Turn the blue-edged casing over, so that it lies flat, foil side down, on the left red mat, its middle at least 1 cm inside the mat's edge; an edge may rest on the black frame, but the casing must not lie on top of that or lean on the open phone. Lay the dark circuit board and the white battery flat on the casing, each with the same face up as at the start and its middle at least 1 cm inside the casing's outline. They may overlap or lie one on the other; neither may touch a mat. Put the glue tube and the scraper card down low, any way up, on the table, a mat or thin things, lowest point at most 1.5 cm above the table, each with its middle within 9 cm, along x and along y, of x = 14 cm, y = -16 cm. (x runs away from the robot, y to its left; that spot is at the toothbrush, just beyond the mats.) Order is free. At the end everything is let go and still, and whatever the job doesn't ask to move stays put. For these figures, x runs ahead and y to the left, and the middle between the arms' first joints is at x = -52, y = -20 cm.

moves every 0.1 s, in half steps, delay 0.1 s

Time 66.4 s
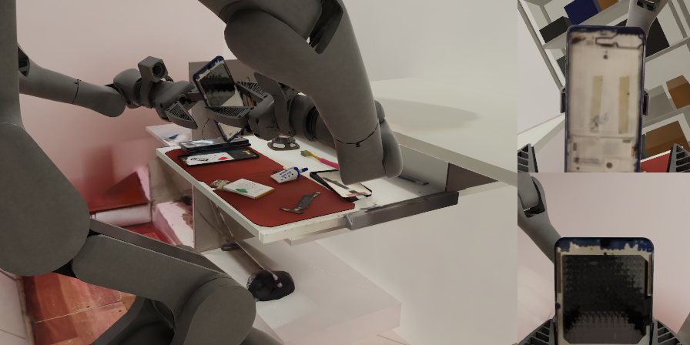C519 R482551510435500576567454558073e499514389 L479558520565500424432544441103e359528550

R511492505e489516495 L518492495502502497500
R509494504e486520495 L513498492
R501508498 L511500488e516480519
L512502486e516474523
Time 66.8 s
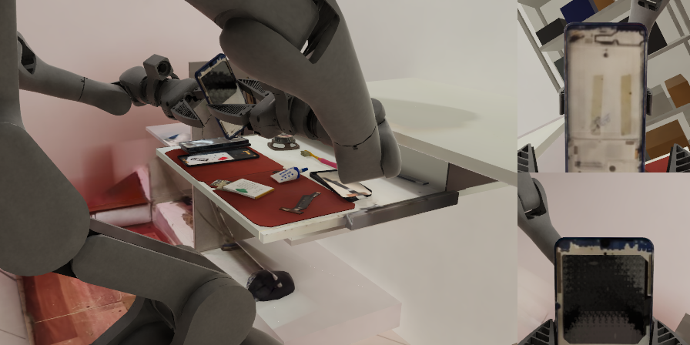C519 R483550510436500577568454557073e498516388 L482558518564500423432546443103e362527552

R507492505 L510492502
R508494503 L511490498
R503498500e488516496 L509496491
R500502500e488518496 L507500490e511486512
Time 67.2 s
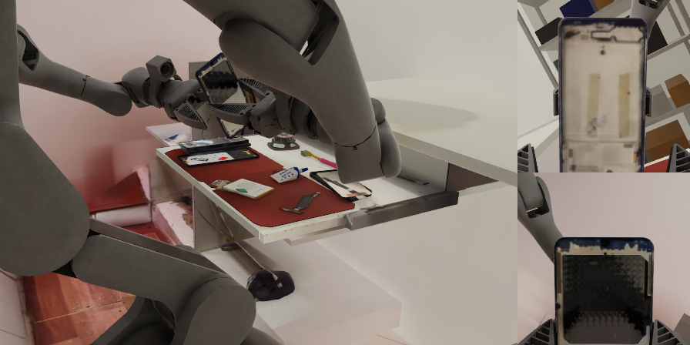C519 R484548511436499577568452556073e497516388 L484558517565500424432547443103e364523555

R493510495 L507500490e511482515
L508490503
R502496501 L509490501
R503496502 L507494497
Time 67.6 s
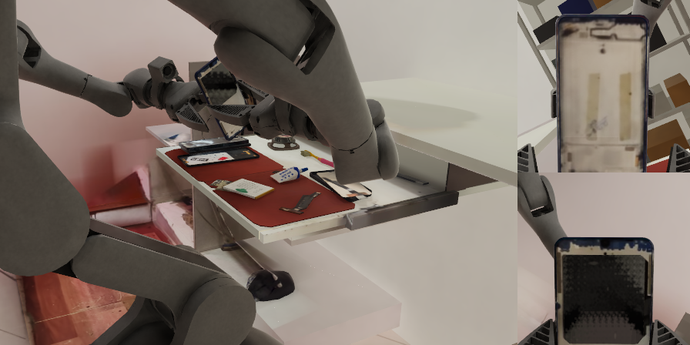C519 R483550510436500577568454556073e496518387 L485558515564500424432546443103e365522557

L505498496
Re490514498 L505500493500502500495e509490509
Re488516499 L505500493502502501495e510488510
R496508495 L507492505502498497494
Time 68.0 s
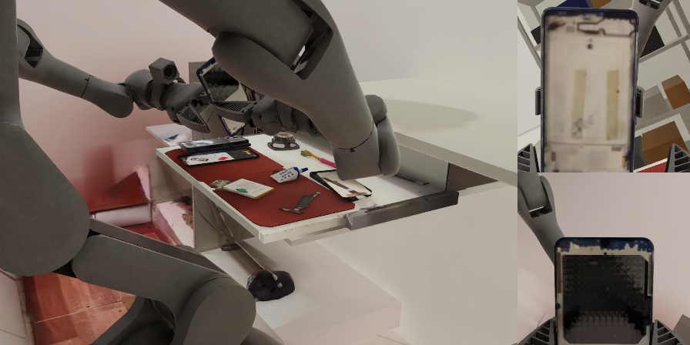C519 R484549511436500577568453556073e496519387 L485558513564500423431546444099e366522557

L506494499
R503496502 L503500495
R503494502 L505500493
L505500493e505490506
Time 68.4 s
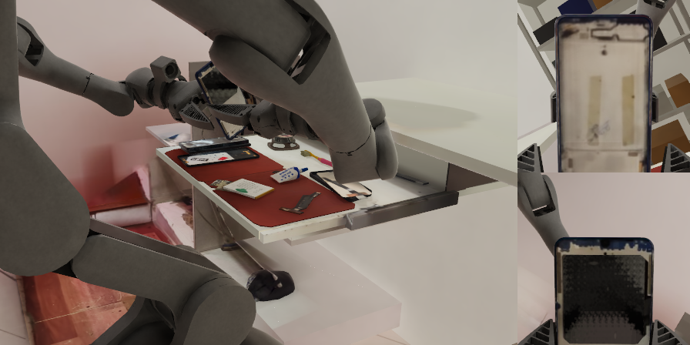C519 R483550510436500577568453556073e495520387 L486558514564500423432547443094e366521558

L505500493e506490509
L504492501
Re492512501 L504492501
Re492512501 L501496498500500500495
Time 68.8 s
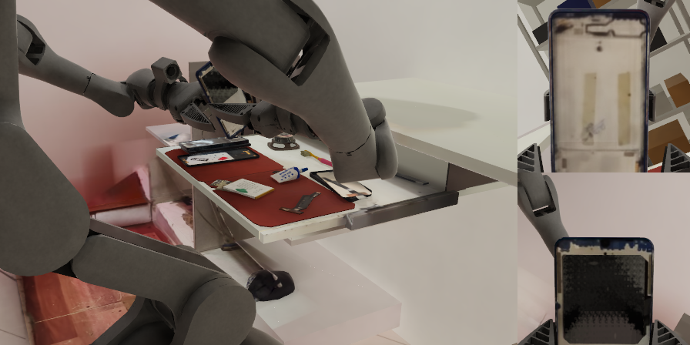C519 R484549510436499577568453556073e495520387 L487558512564500423432547443094e367520558

R495508497 L501498498500500500495
L502500501500500500490
R503496502 L502502501500500500490
R503496502 L500500500500500500490
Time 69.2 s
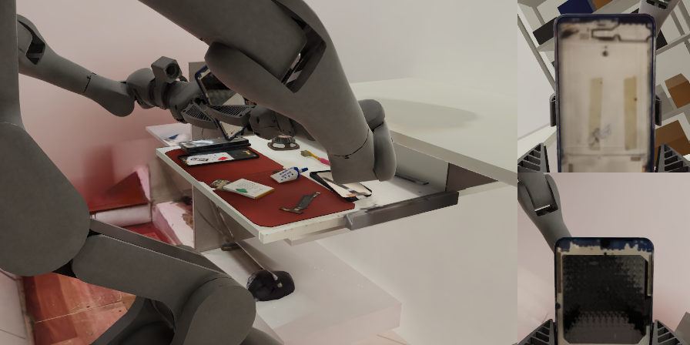C519 R483550510436500577568454557073e494521386 L487558512564500423432547443082e367520558

L500500497500500500490
L500500500500500500490
L500500500500500500490
L500500500500500500495
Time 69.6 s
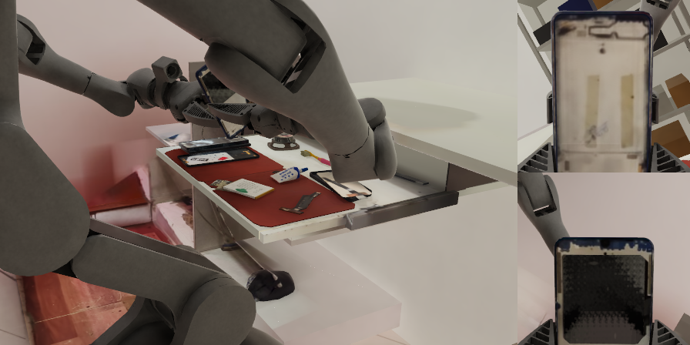C519 R483549510436499577568453556073e494521386 L487557512564500424432547443074e367520558

L500500500500500500495
L500500500500500500495
L500500500500500500505
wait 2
R500500500500500500522
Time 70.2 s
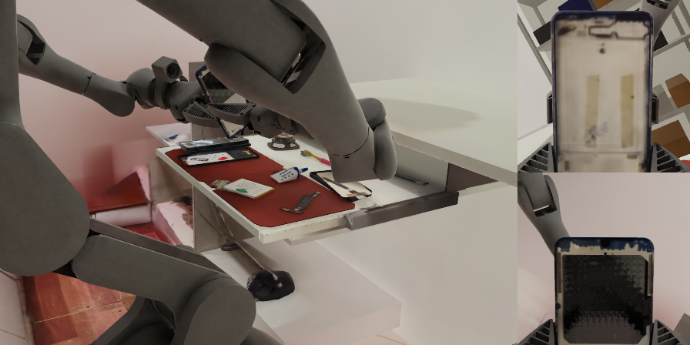C519 R483549510436499577568453556073e494521386 L487557512564500424432547443073e367520558

R500500500500500500522
R500500500500500500514
hold
hold
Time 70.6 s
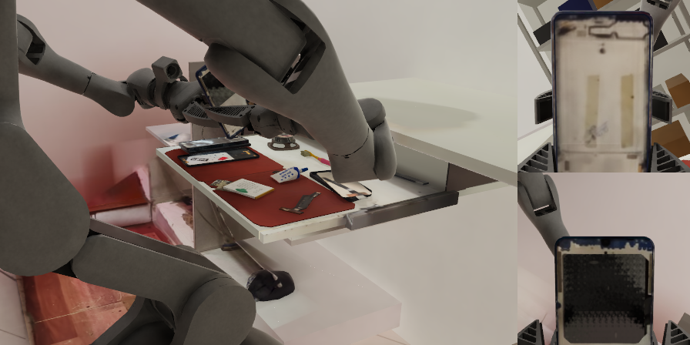C519 R483550510436500577568453556093e494521386 L487557512564500424432547443073e367520558

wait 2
R502498497 L491500509
R506498492 L485502519502502501500
R509498491 L482502526
R516496487 L491506523513506499500
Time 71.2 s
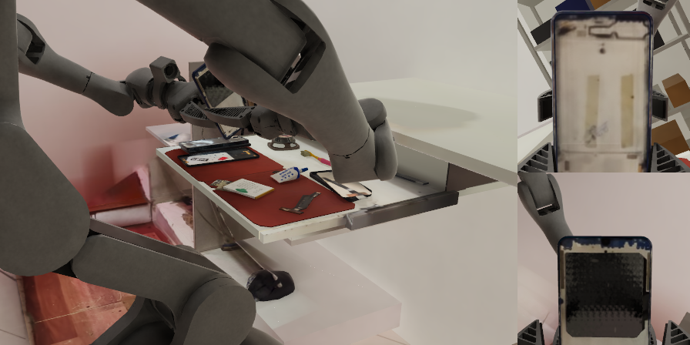C519 R483550509436500577568453557093e494521386 L485558514564501423432547444073e367519559

R520496482 L498512520524514500500
R516496484 L503506517520512499500
R516496484 L508504513520512499500
R521494481502504501500 L506516509526516498500e544464521
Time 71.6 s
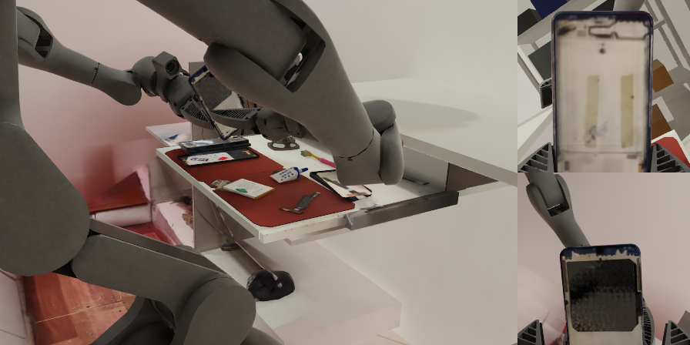C519 R486550506436500577568453557093e494521385 L484560517557511419427553456073e371516561

R519496484 L509508511521512498500e541462521
R515494481497506500500 L513498524522510496500
R518492478497510500500 L509506521526514498500
R517496480497510500500e490488461 L508508513523514499500
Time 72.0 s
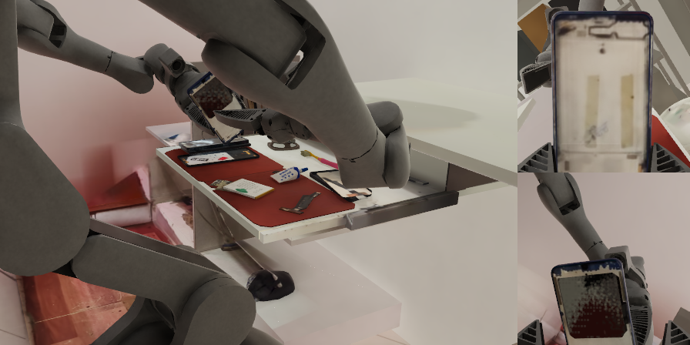C519 R489549502438501579570454555093e493520382 L484564519549524416424558472073e379510564

R515498479494512501500 L510506510521512498500e537462514
R514500476492514501500 L506510509523514499500e538456515
R516498474493514500500 L513498524524512497500
R517496475493516500500 L511500520524512497500
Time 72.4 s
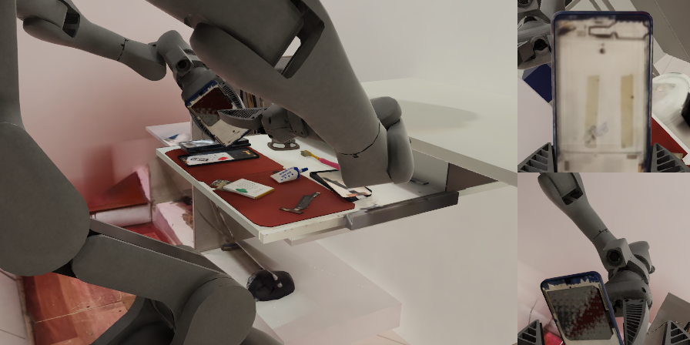C519 R492549498445504583574456551093e491515372 L485567520541537416421561489073e386504566

R517496475492518501500 L506510512523514499500
R516496474492518501500 L508508510523514499500e540462506
R516496474492518501500 L508510510523516499500e541456507
R517494473492518501500 L515498520525514496500
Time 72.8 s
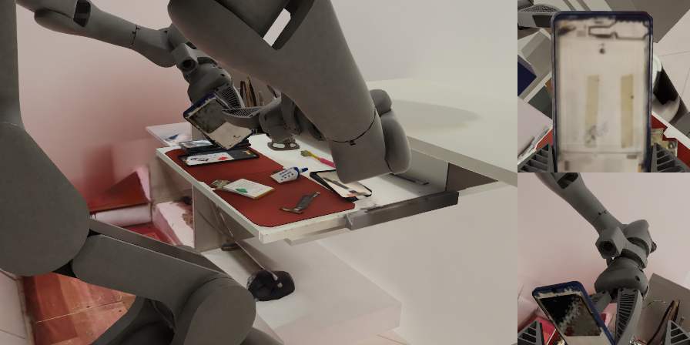C519 R494548494454508589579459545093e488507362 L485571522532550420421560506073e392499567

R517496473492518501500 L512502514524514497500
R517496473490518500500 L509506509523514499500
R518498474494514501500 L509510509522514501500e534458500
R510498482494512501500 L507504505513508499500e529460501
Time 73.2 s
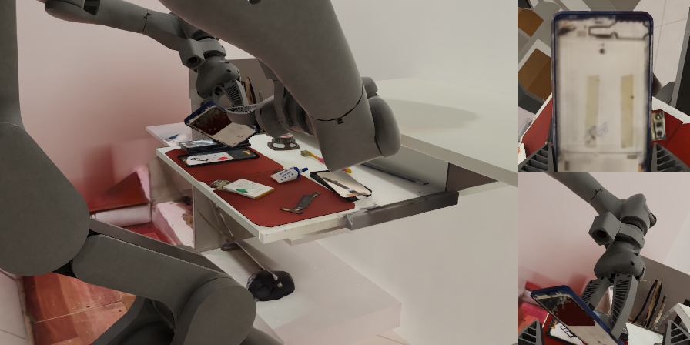C519 R497548489465513593584462538093e484500354 L485573524524563426422558524073e397493568

R509496484493514500500e441520459 L515490513513508495500
R514492480490520500500e423510443 L510500514519512497500
R500516458483526507500e398504429 L508508510524516500500
R493524444478530511500e380506421 L507508507522514501500e528462495
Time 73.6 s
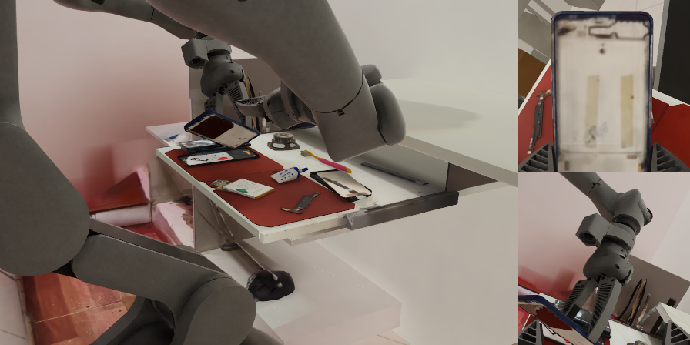C519 R502544489469513594584457534093e481500352 L487575527519571433425555536073e402487568

R498520437478534511500e354516415 L509508509522514501500e529456496
R506514429475538512500e336522410 L516500516524514497500
R519516413471542509500e329518409 L515500510522514496500
R537522394470548508500e323504408 L510506507521514498500
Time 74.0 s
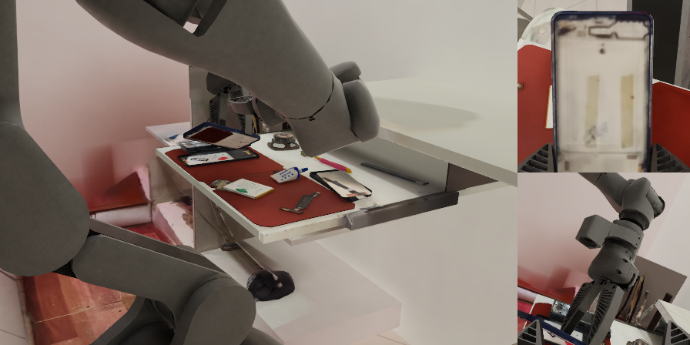C519 R498543491473514595586460530093e473505347 L487578529512581443429547552073e407480567

R551526382465550508500e326488410 L510508507523514499500e526462491
R553534379465548508500e342476419 L510508507522514501500e528458488
R546538386467544506500e363468431 L518496513522514496500
R527538406473536508500e389468449 L515504510524514497500
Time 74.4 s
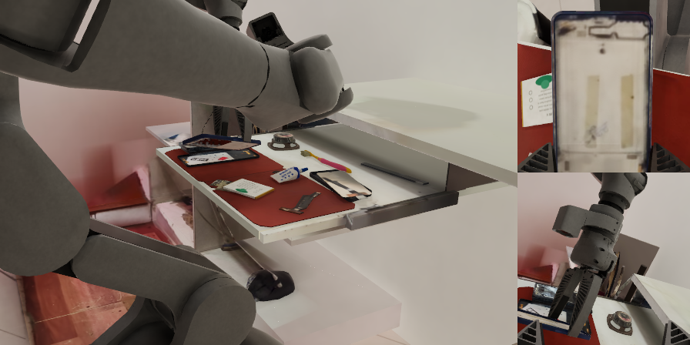C519 R505541481492523597591462517093e455507339 L487580531507589456435538566073e410475565

R503532446483524510500 L510508507522514501500
R505508472492518504500 L507510507522514501500e526470484
R511500474492520501500 L508510510524516500500e526464484
R511500474492518501500 L516500509522514496500
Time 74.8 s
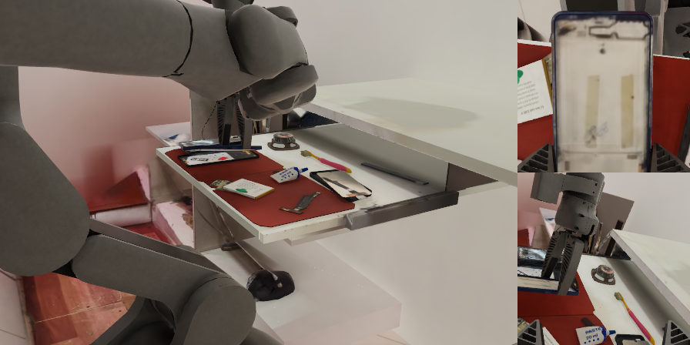C519 R508545470508534594594467505093e440503332 L488584533502595470442526577073e414471563

R507500476493516503500e452512498 L514504508524516497500
R510498478493516503500e454520502 L508512510526516501500
R510490485496512499500 L507508507522514501500e527472480
R509488491498508499500 L508510506518512498500e524472480
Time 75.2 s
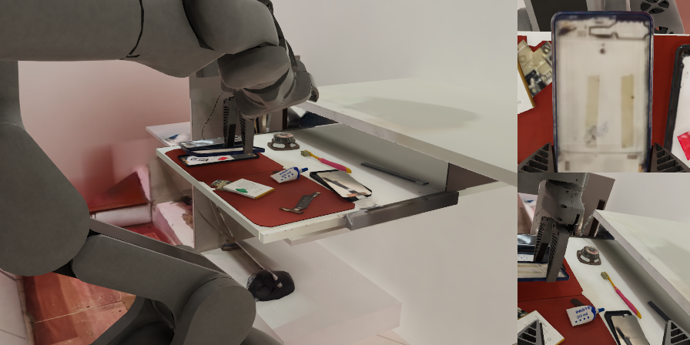C519 R509545465517540590595468496093e431504331 L489586535500599486451512586073e418467560

R506490495 L516504509517512497500
R503492495500504500500e485518507 L513508506517512500500
R501494498e487522508 L507506505513506499500
R502492501 L506506499506502499500
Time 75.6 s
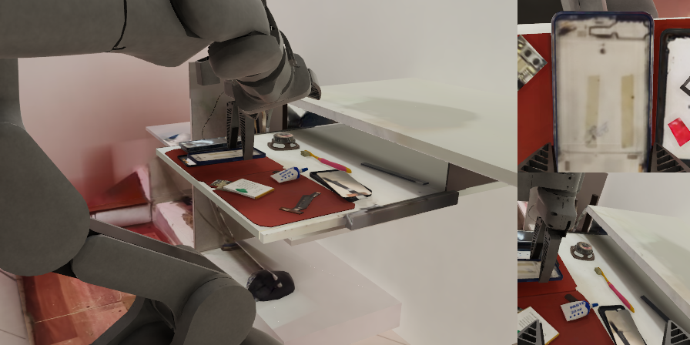C519 R510544464520541589594468493093e428505332 L490588537500600497457502590073e422464557

R500492503 L503510502e511484488
R500492503 L502512504e512484486
R500492503 L512500504502502497500
R499492504e498514506 L509504501
